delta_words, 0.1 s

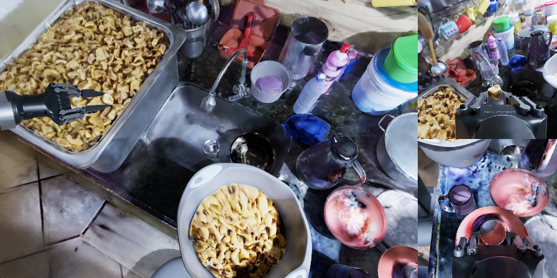R 550 764 -68, -44 85 29, 56 1 83, 50. L -249 564 340, 78 48 40, 30 26 -92, 29. Camera 926, 1 92 39, 100 -1 0

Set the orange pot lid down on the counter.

R left 5 down 24 near 47 tipaway 0 close 4 L right 65 up 6 near 16 tipaway 6 cw 10 tipright 1 close 3
